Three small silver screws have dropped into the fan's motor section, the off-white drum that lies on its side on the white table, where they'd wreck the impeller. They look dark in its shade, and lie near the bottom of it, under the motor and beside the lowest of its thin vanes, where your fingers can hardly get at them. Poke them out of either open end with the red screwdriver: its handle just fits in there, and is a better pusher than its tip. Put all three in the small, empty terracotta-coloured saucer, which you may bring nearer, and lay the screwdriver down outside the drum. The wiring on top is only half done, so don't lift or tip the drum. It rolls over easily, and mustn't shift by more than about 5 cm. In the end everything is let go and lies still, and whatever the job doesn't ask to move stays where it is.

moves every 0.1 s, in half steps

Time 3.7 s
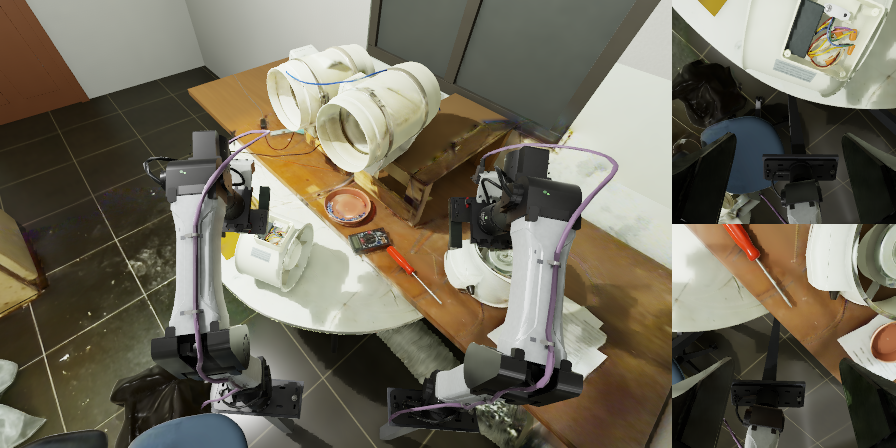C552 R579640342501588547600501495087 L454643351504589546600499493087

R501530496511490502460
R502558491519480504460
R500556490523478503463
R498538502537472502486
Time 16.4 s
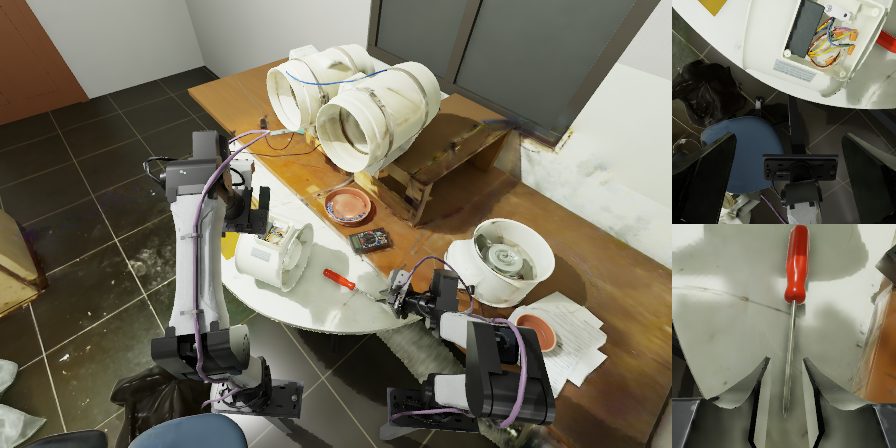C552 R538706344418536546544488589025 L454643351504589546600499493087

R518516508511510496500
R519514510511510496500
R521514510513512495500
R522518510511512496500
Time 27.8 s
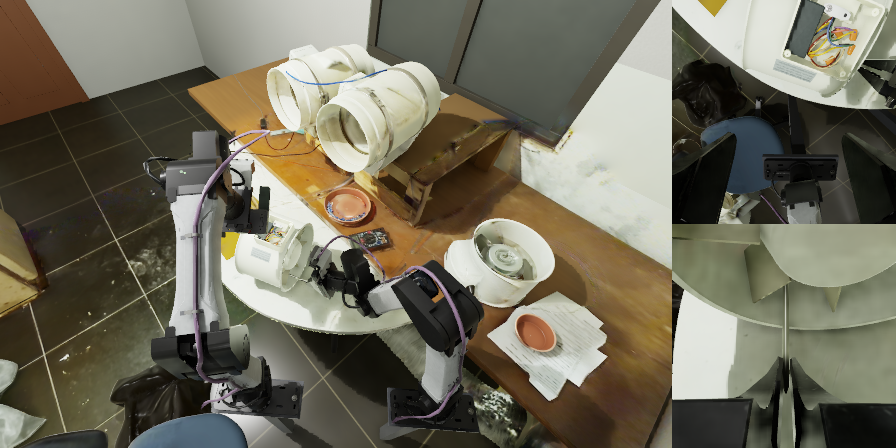C552 R485707356415537537540503591006 L454643351504589546600499493087

R452466553514506509495
R454468551514506509495
R453470549516504509495
R464484540513496503495
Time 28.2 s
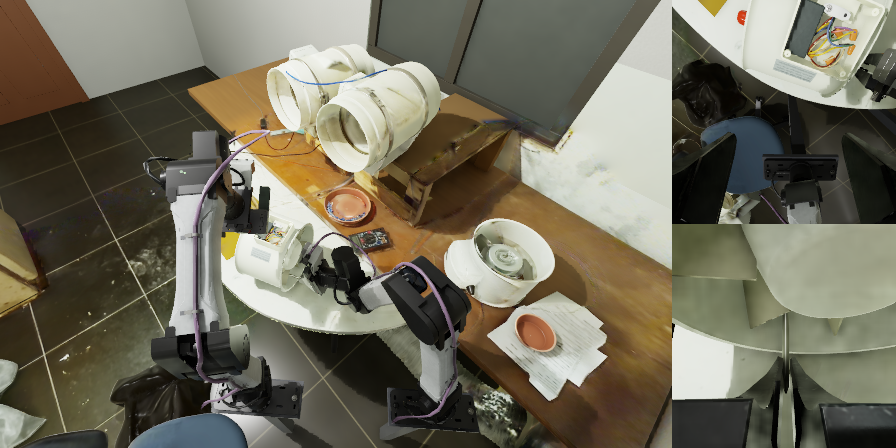C552 R480708359414536536540502592006 L454643351504589546600499493087

R472498533510490498495
R481496527508490498495
R495500526507490496495
R504500530509490496495
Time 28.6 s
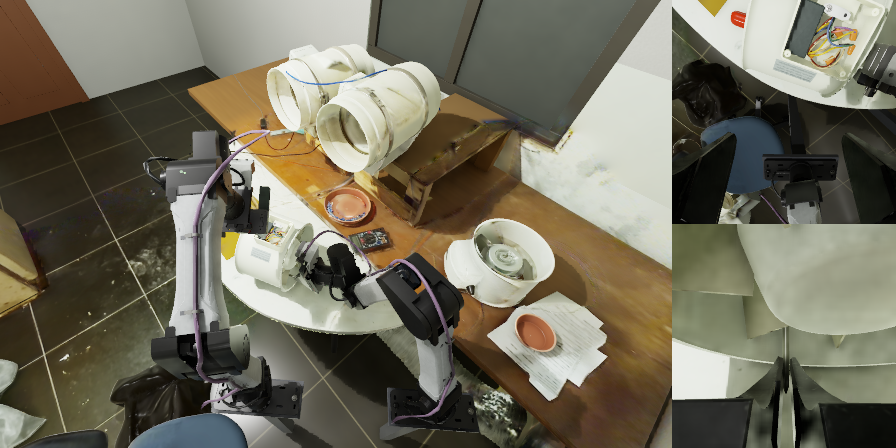C552 R477709361413537533536502593006 L454643351504589546600499493087

R505498534511490496495
R507504531507492494495
R505510523505492495495
R504512520505494495495
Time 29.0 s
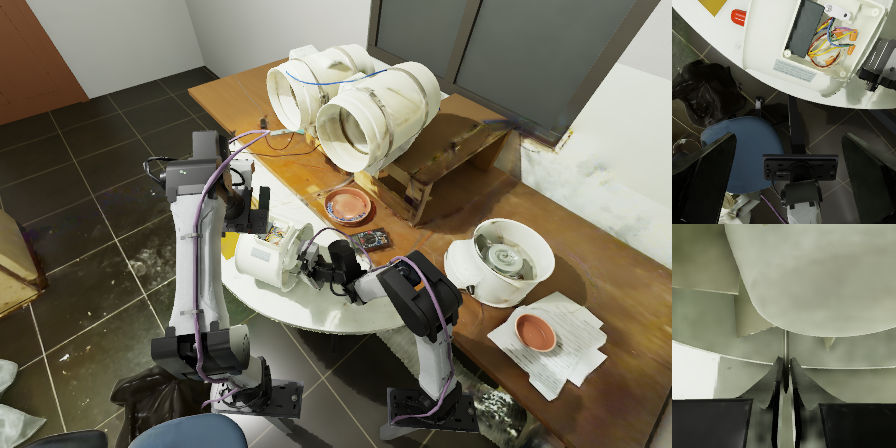C552 R478709363413537531534499594006 L454643351504589546600499493087

R506518517503494495507
R505522515501494494500
R505524515501494494500
R505520513501496494500
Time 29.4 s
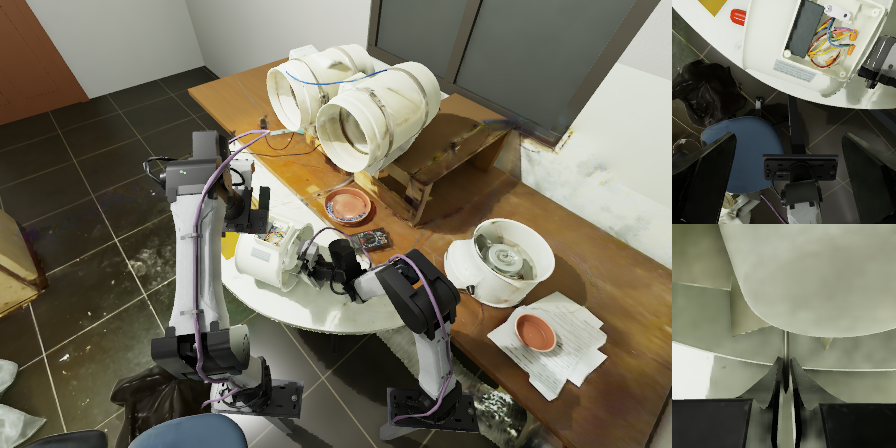C552 R478710364412537530532498595006 L454643351504589546600499493087

R506518511499496494500
R506514511499498494500
R506514511499498494500
R506514511499498494500
R506514509499498494500
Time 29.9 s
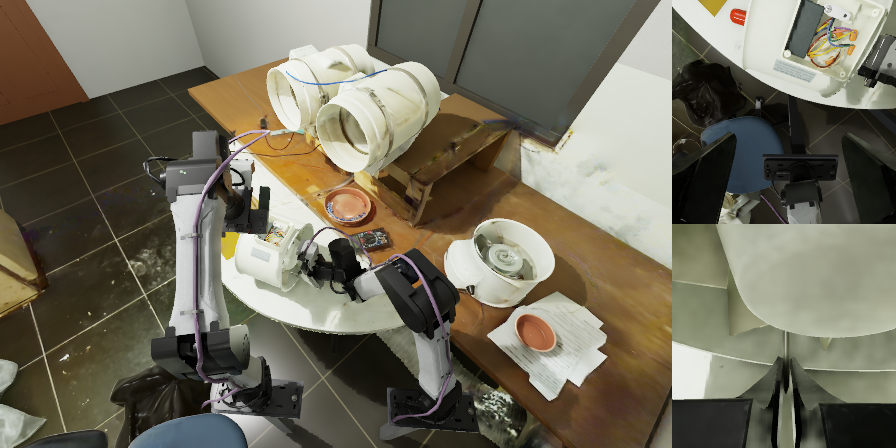C552 R478711364412538530531498595006 L454643351504589546600499493087

R506514507
R505512503
R504508501
R502506500
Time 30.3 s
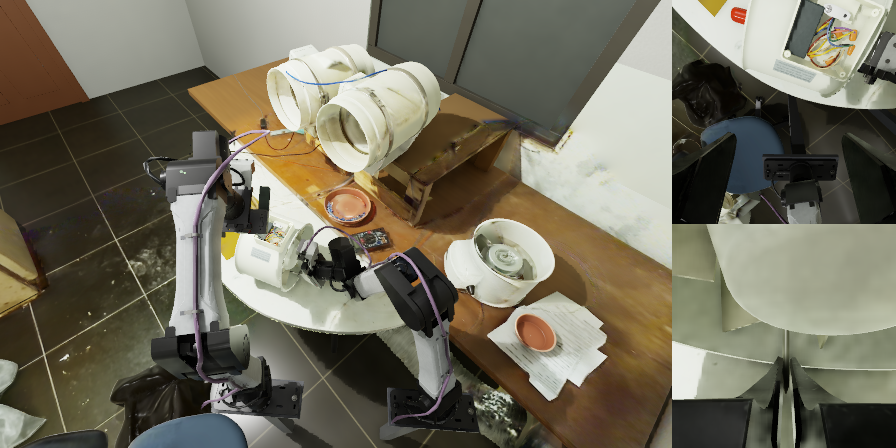C552 R479712365413539529531498595006 L454643351504589546600499493087

hold
hold
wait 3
R500502498493500504500
R499506496485500507500
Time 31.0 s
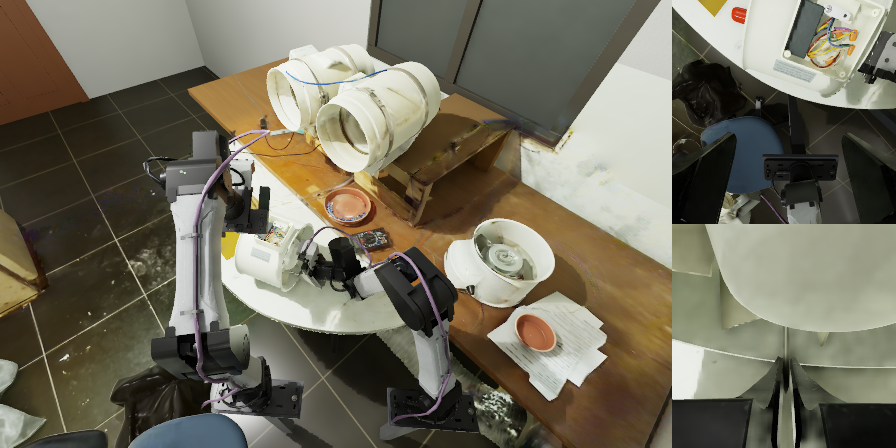C552 R479713365413540529531498595006 L454643351504589546600499493087

R502508498481500508500
R502510498481500508500
R511514485479502507500
R521518473477502505500
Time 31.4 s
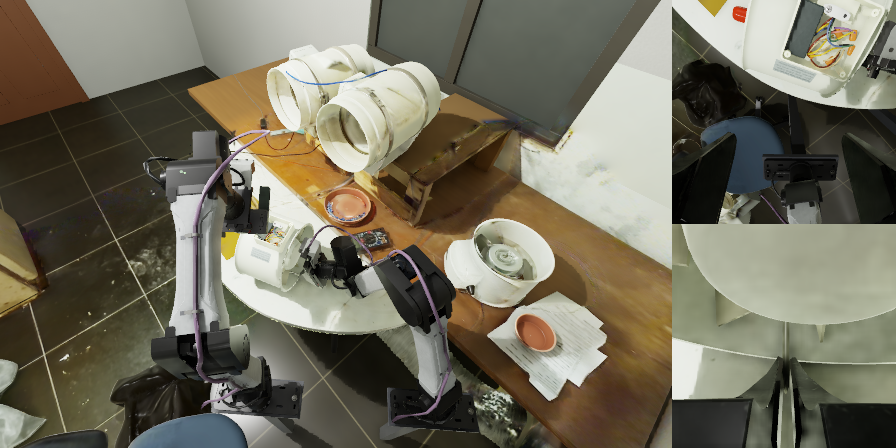C552 R480714365412539526531505595006 L454643351504589546600499493087

R524508470478502505500
R528500469481502506500
R530498469481502506500
R531490471481502508500
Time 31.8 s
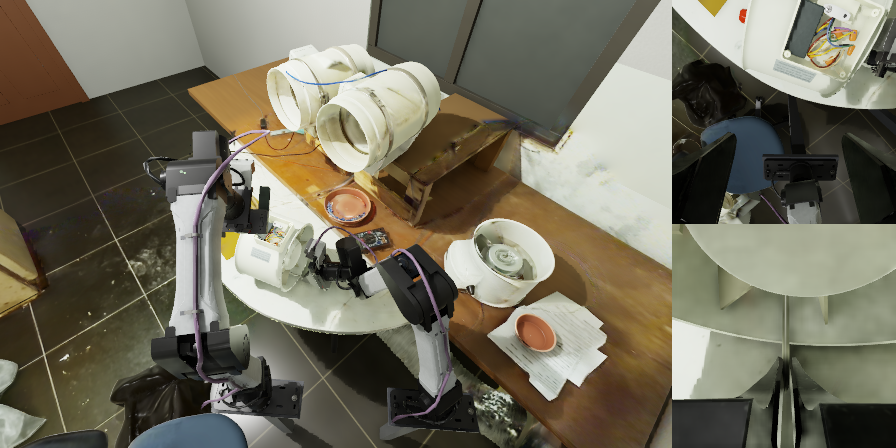C552 R483716363411539524531513594006 L454643351504589546600499493087

R533488471481502508500
R535488472483504508500
R535488470483504506500
R535490470483504506500
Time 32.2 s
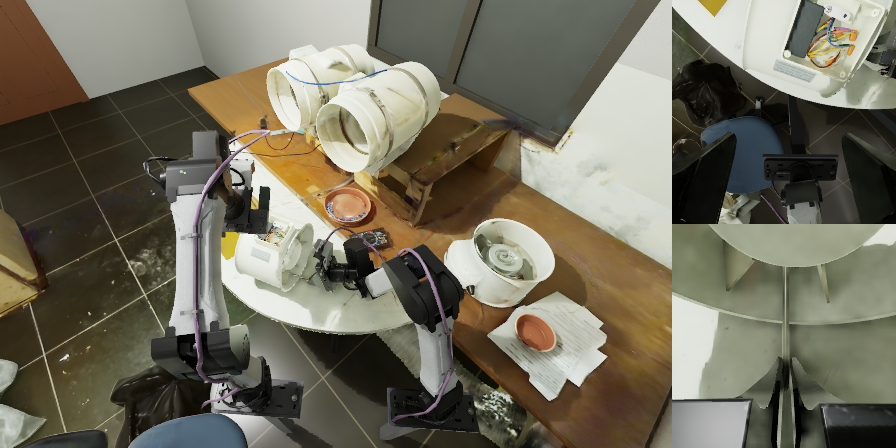C552 R487716361410538522531519593006 L454643351504589546600499493087

R537488472483504506500
R537488472485504507500
R540488469485504505500
R540490467485504505500
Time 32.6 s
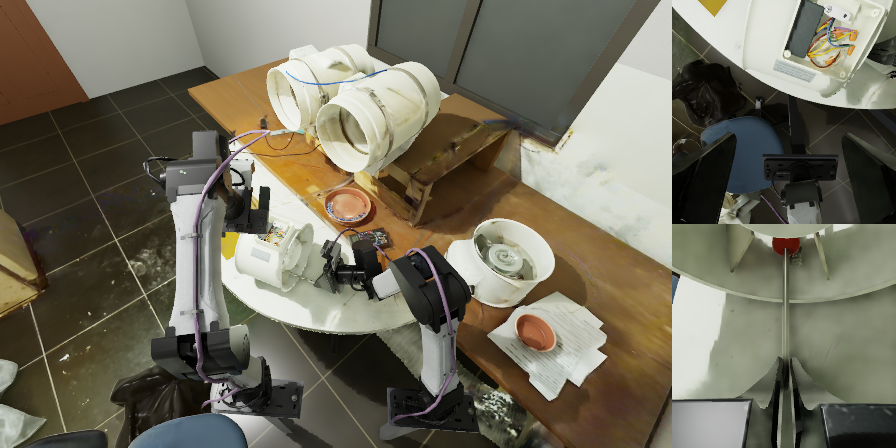C552 R491716359410537521531524592006 L454643351504589546600499493087

R542488468487504505500
R544488468487504505500
R546490468493504504500
R547492470
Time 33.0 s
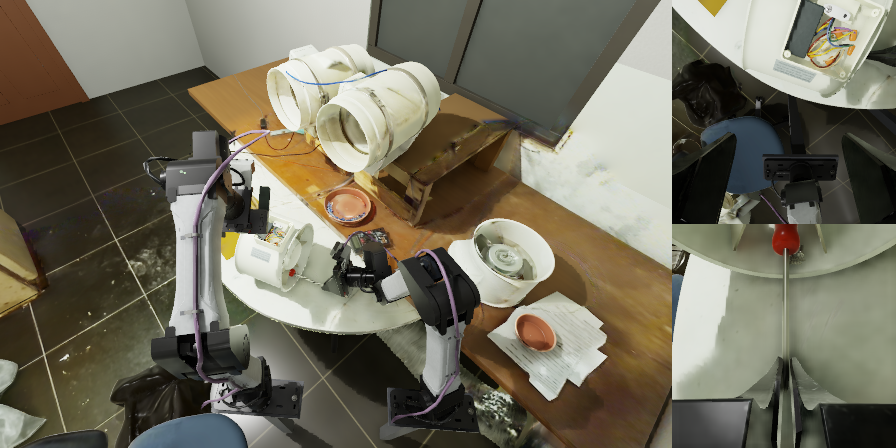C552 R498715356409537521533530590006 L454643351504589546600499493087

R547496472503504497500
R546498476509504492500
R539498480510504490500
R526488486521504485490
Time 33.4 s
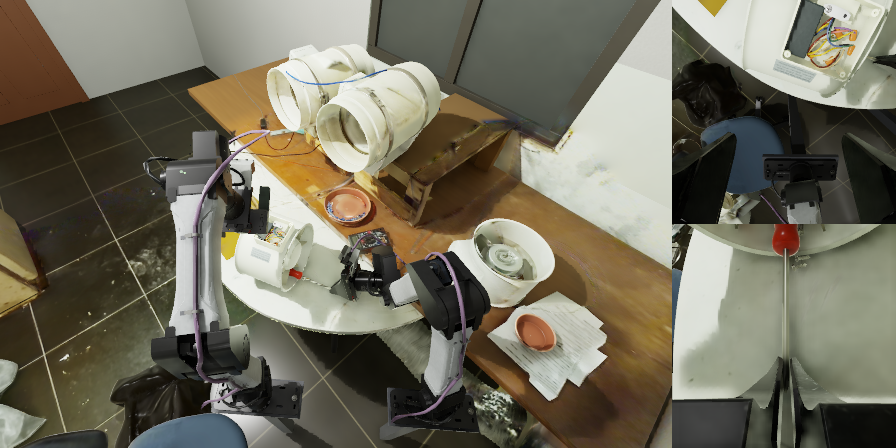C552 R504715354410538523534527590006 L454643351504589546600499493087

R517476492534504478495
R516468488538504478495
R511462485538502478495
R508466490530500486495
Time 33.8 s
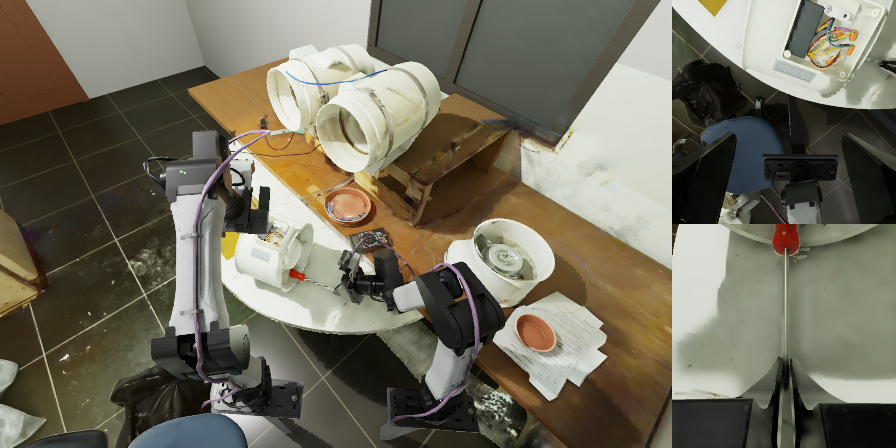C552 R506713352414543528536512592006 L454643351504589546600499493087

R505474497521502492495
R504482501516502497495
R502484500512502497495
R500480500512502499495
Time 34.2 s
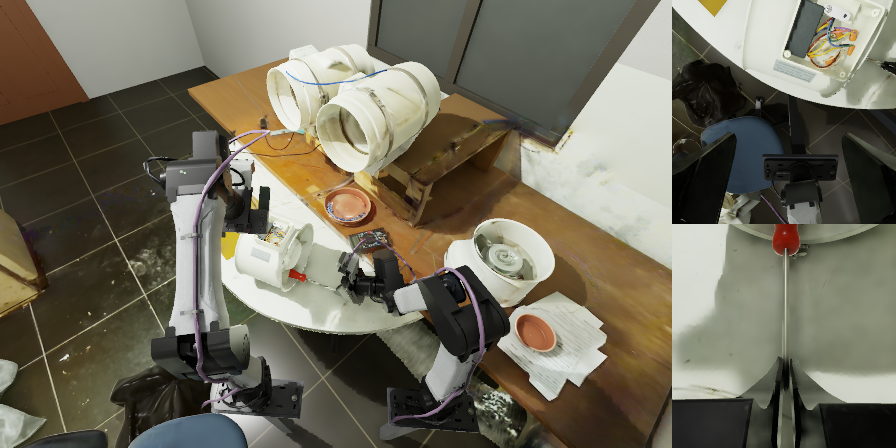C552 R507713351416545530537508593006 L454643351504589546600499493087

R498478500511502502495
R496478501511500502495
R495480505509500502495
R495486507507500503495
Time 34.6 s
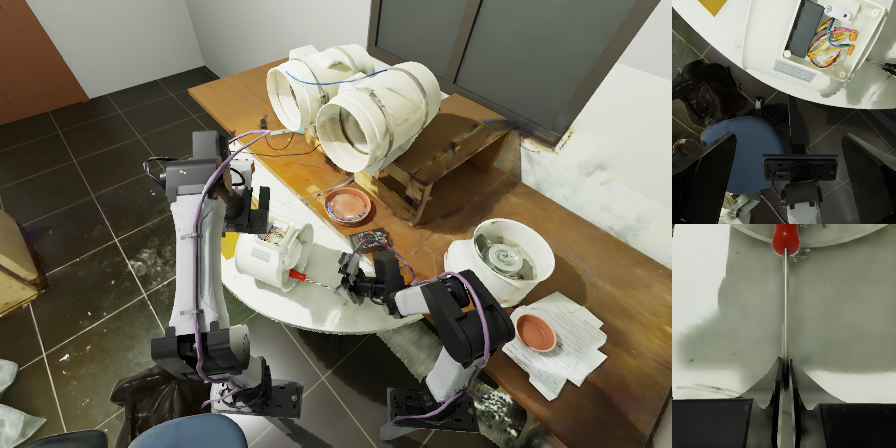C552 R507711351416545531537505593006 L454643351504589546600499493087

R497492505
R499492504
R499492504
R497492505
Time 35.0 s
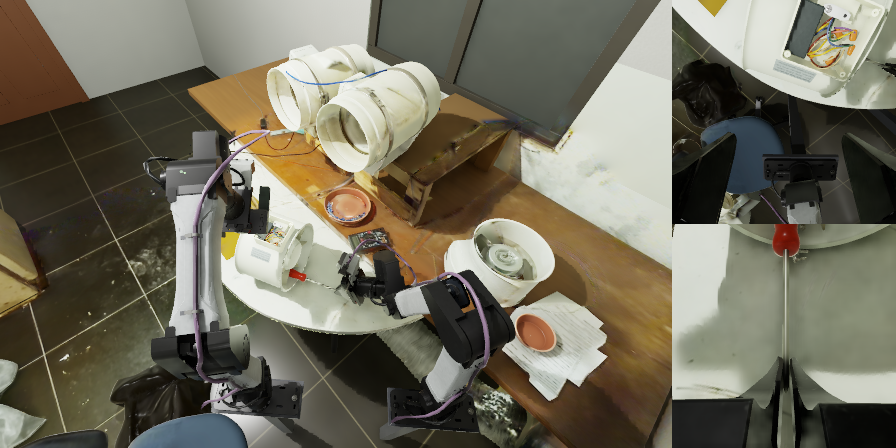C552 R507711351416544532537504593006 L454643351504589546600499493087

R499494504
R499494504
R498496502
hold
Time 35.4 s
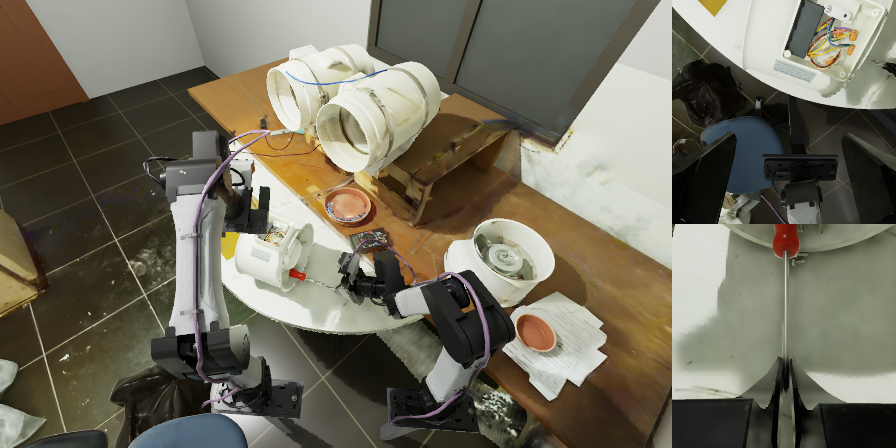C552 R507711351416544532537504593006 L454643351504589546600499493087

hold
hold
hold
hold
R482490522503504503495
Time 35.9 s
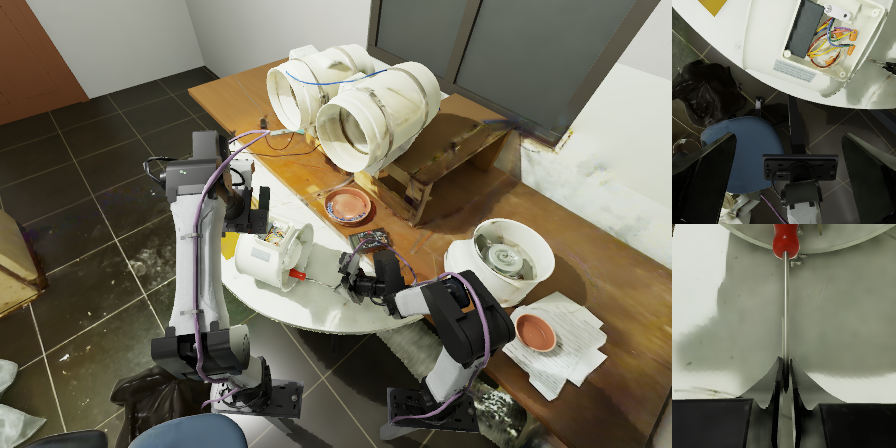C552 R507710352416543532537503593006 L454643351504589546600499493087

R463482545507508505495
R458480552508510507495
R450484552506508507495
R450496545503506503495
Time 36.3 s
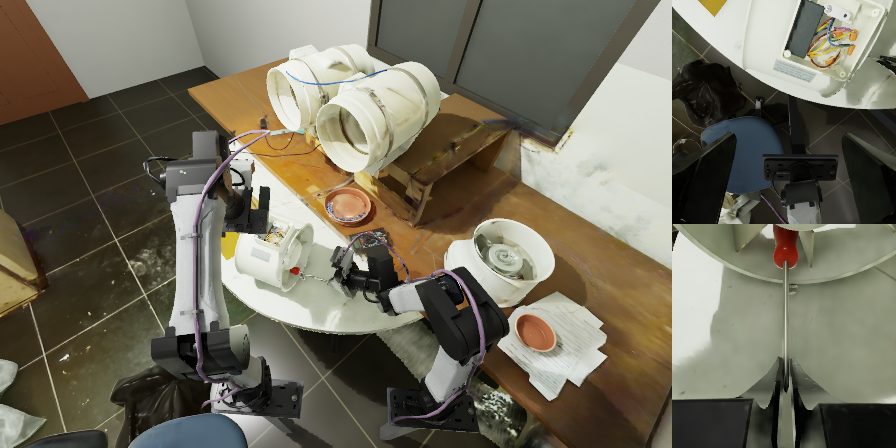C552 R501707356415539535538500593006 L454643351504589546600499493087

R447504540501504504495
R445508538
R448512534501500504495
R449514531501498504495
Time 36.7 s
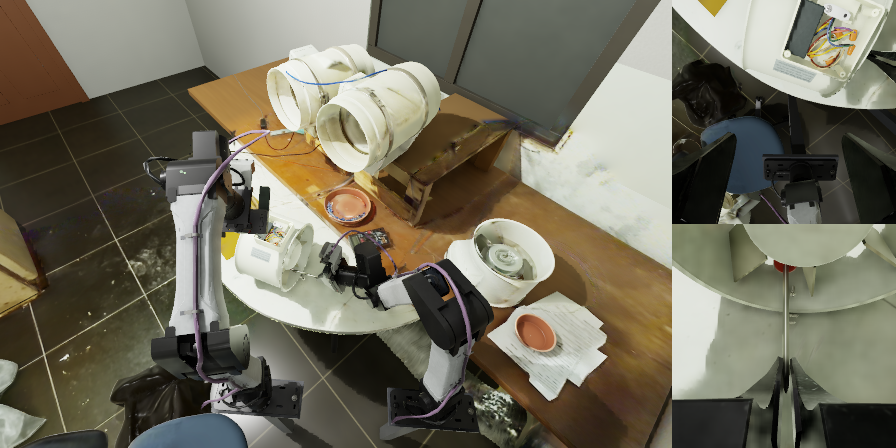C552 R493707360413537534536499593006 L454643351504589546600499493087

R468516533501494506495
R487518534503490505495
R501526524498490502495
R506532517496492501495
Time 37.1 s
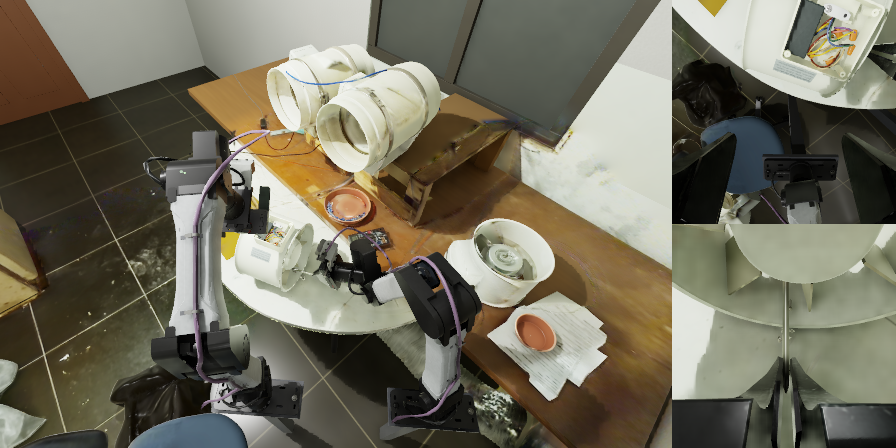C552 R490708363411535531533499594006 L454643351504589546600499493087

R508536510495496497495
R505540505493496495508
R505540503493498495500
R507542505491498496500
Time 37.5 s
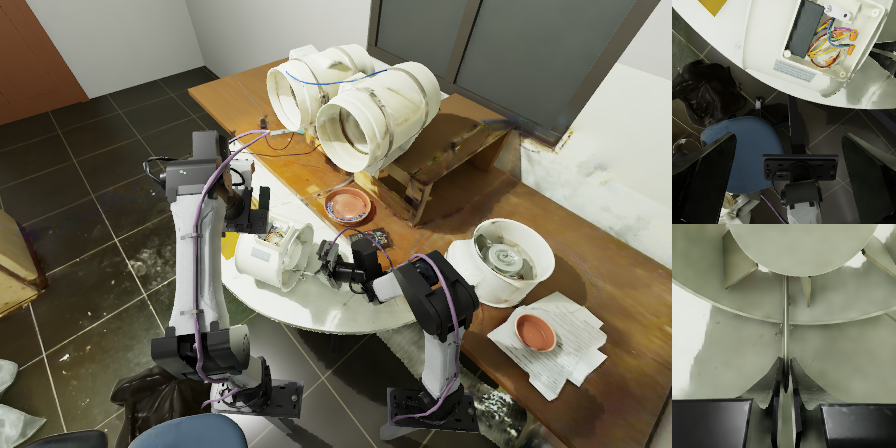C552 R491709363411535530532500595006 L454643351504589546600499493087

R511546502491498494500
R513550501488500492500
R510550500488500492500
R510548500488500492500
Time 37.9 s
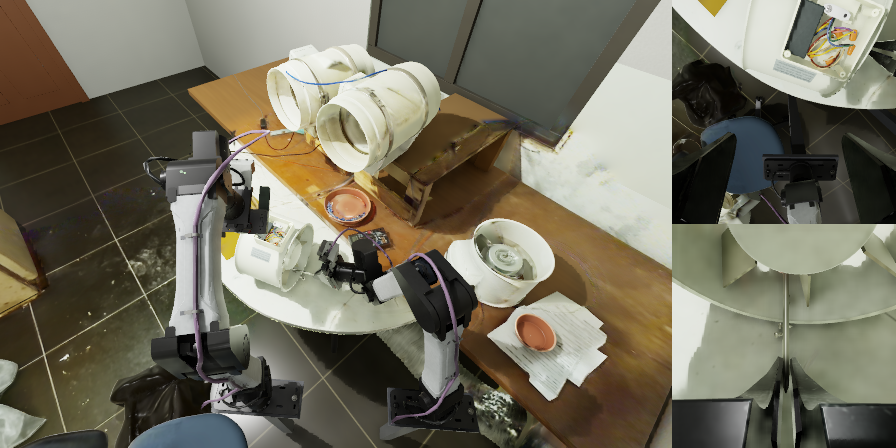C552 R491710363411534530531499595006 L454643351504589546600499493087

R510546500488500492500
R510544500488500492500
R510544500488500492500
R510544500488500492500
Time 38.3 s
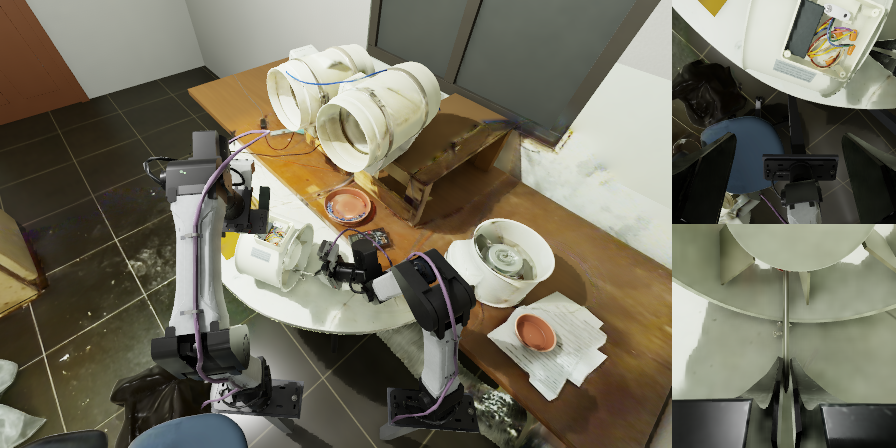C552 R491711364411535529531500595006 L454643351504589546600499493087

R510540498488500492500
R509530494491502494500
R507518494493502495500
R507516494493502495500
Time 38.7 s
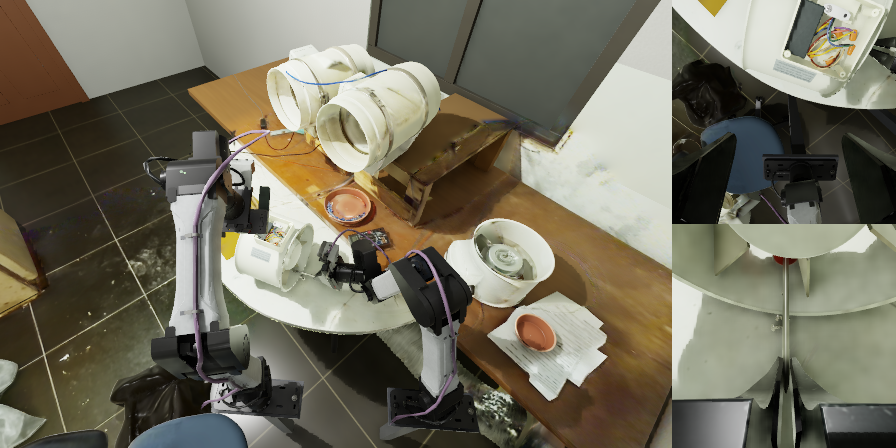C552 R491714364411537528531501595006 L454643351504589546600499493087

R507516494493502497500
R505514495495502497500
R503510495
R502504498
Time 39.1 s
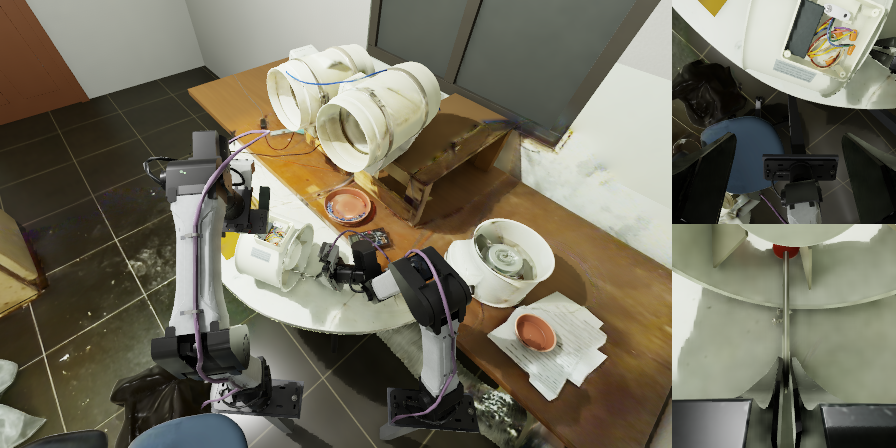C552 R492715363412538527531503595006 L454643351504589546600499493087

R502504498
hold
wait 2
R510500488498500500500
R517498476496500501500
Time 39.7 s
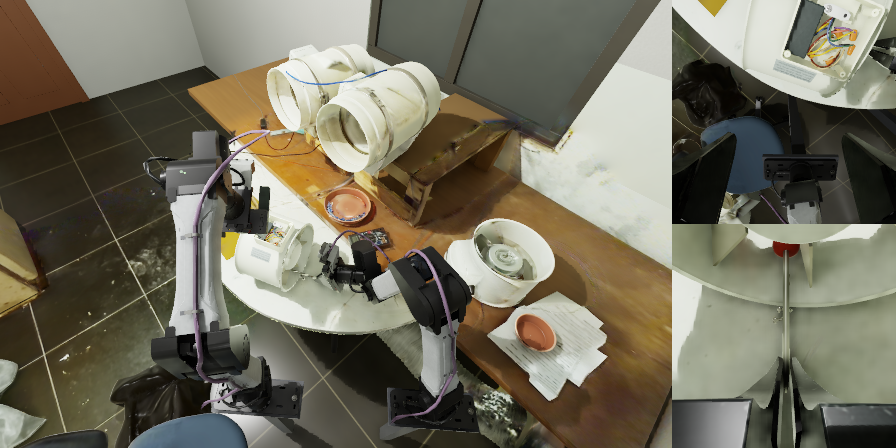C552 R492716363412538527531503595006 L454643351504589546600499493087

R523498475494500501500
R528494476492500502500
R528494476490500502500
R529496473488500503500
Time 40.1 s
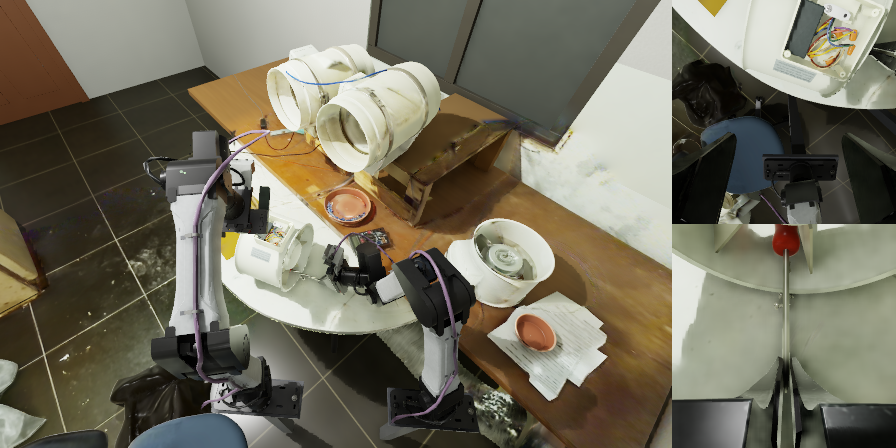C552 R496716361412538528532504595006 L454643351504589546600499493087

R529494471491500504500
R528494469491498504500
R530494469493498504500
R530494469492498502500
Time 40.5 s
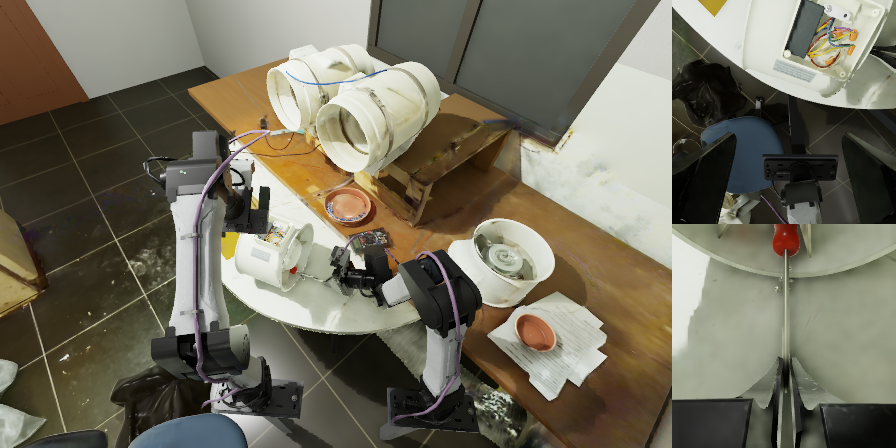C552 R500716359412538529534506594006 L454643351504589546600499493087

R532494467492498502500
R532496467494498501500
R534498466
R534500466494498499500
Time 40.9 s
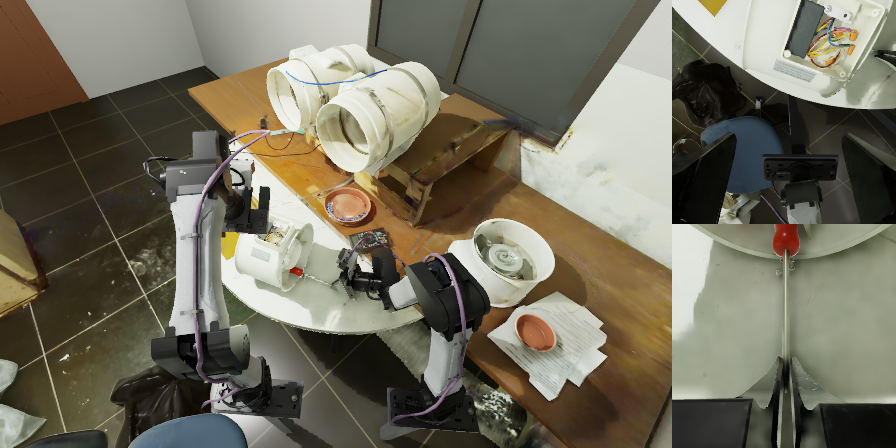C552 R505716357413538530535508593006 L454643351504589546600499493087

R533494473499502496490
R530488475502506491495
R517478472504502491495
R502468473504498491495
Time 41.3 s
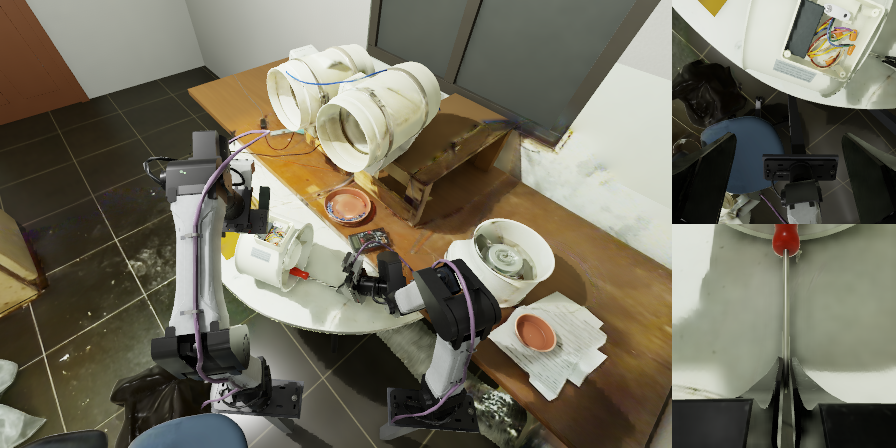C552 R509715354415542532538507592005 L454643351504589546600499493087

R497460474505496493495
R495454477507496494496
R494460483508496498496
R492464491511496502496
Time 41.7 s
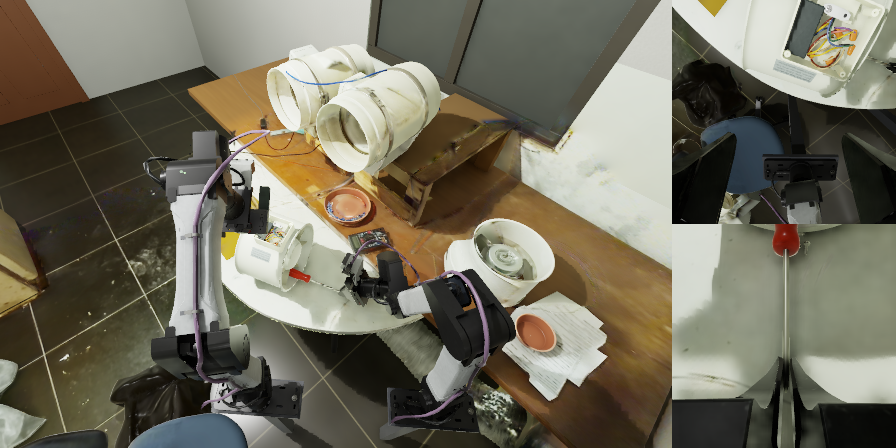C552 R510713351417546532539507592005 L454643351504589546600499493087

R489468498511496504496
R487468499511494506496
R487468499511494506496
R487468499511494506496
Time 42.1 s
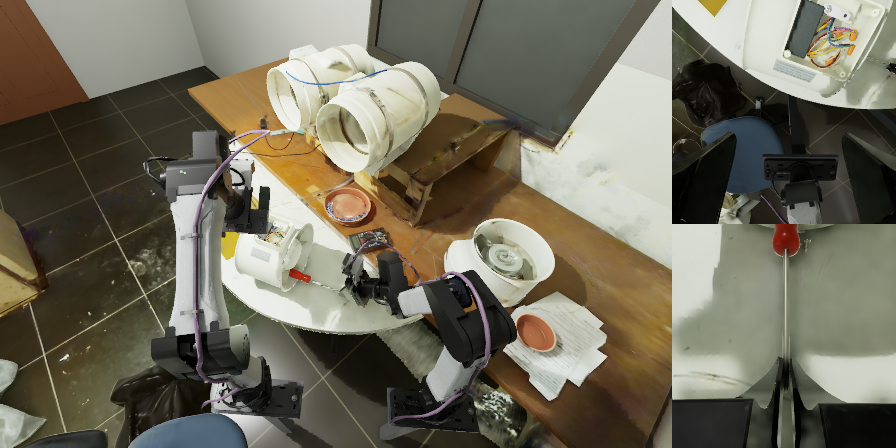C552 R510713350417547532539507592005 L454643351504589546600499493087

R488468501511494506496
R491474504511496504496
R493484504507496503496
R495490503505496503495
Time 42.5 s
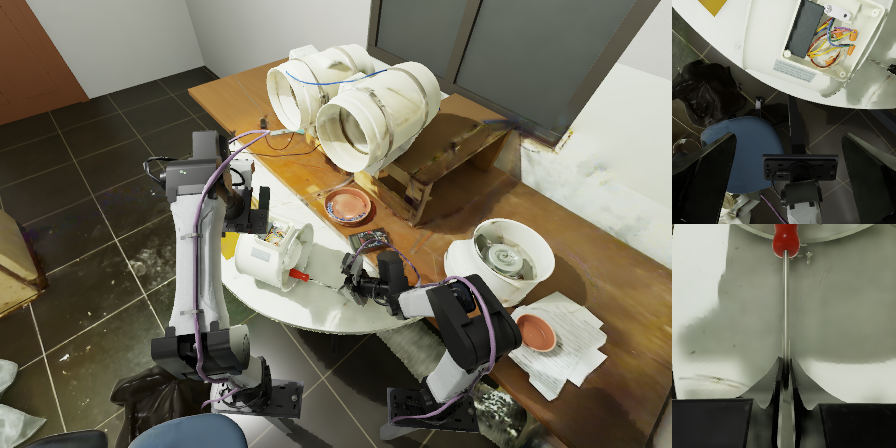C552 R510710350417545532538504592005 L454643351504589546600499493087

R495492503
R497492503
R497492503
R497492503
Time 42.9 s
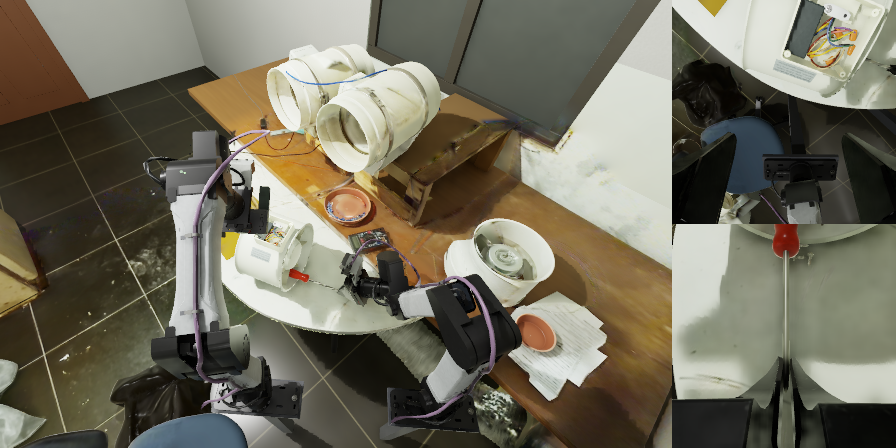C552 R509710350416545532537504593005 L454643351504589546600499493087

R497492503
R497494505
R499494504
R499494506
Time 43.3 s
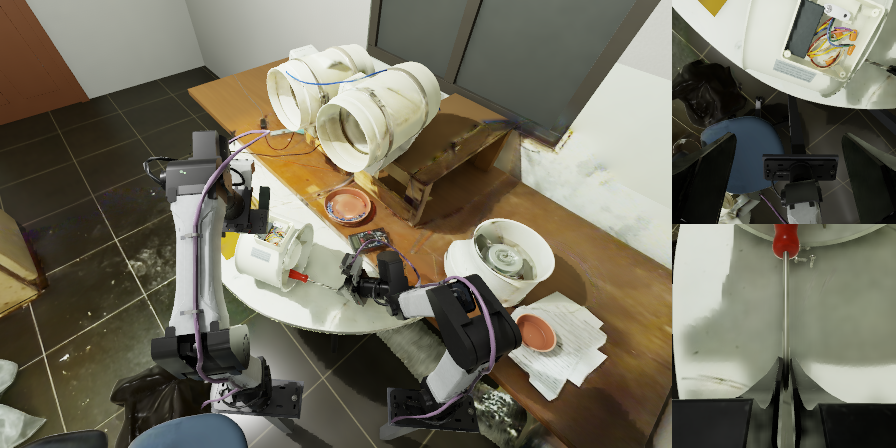C552 R509710350416544531536504593005 L454643351504589546600499493087

R499496506
R499496504
R499498504
R501498504
R501498504
hold
R519500484498494502495
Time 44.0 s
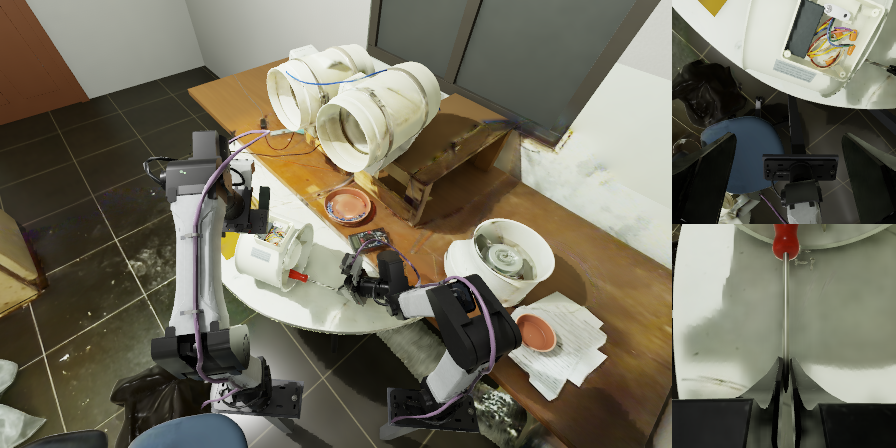C552 R509709350415543531536504593006 L454643351504589546600499493087

R540500465495488503496
R556504447493488504495
R565516431486488501495
R566524414480488500495
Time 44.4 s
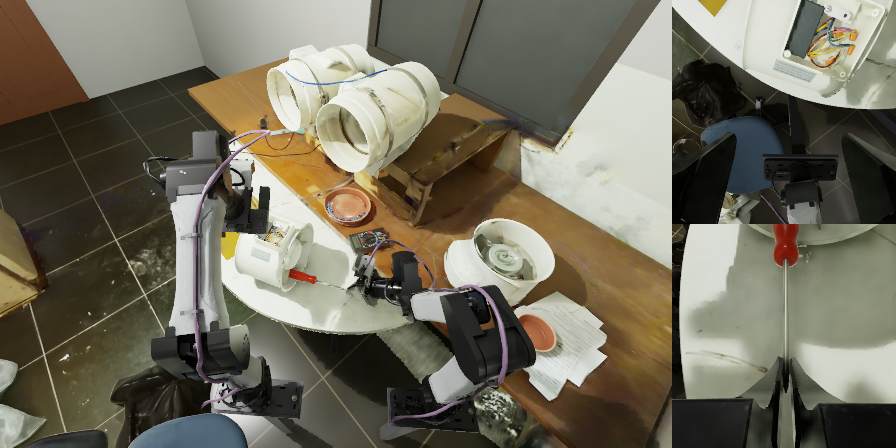C552 R517706348413539530533500594006 L454643351504589546600499493087

R566528406476488501495
R547530414476490501495
R548526410472492504495
R553522405469496507495
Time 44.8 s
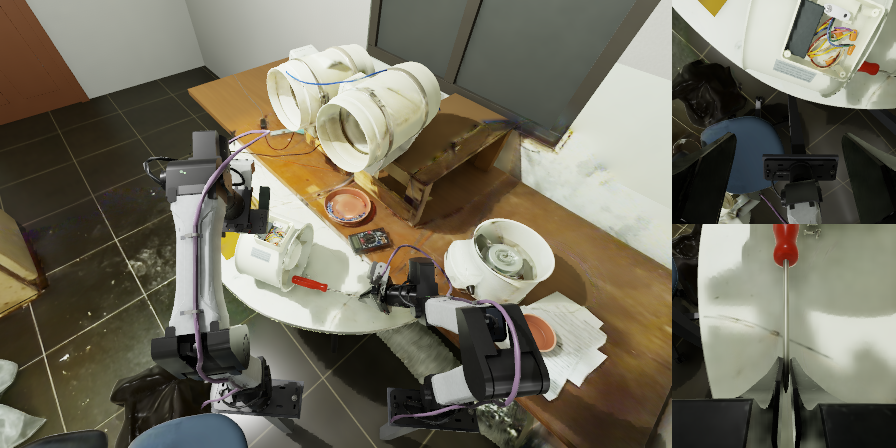C552 R526706342413539528531501595006 L454643351504589546600499493087

R546522417470498504495
R542514409469502507495
R542510401467506509495
R536508409468508511495
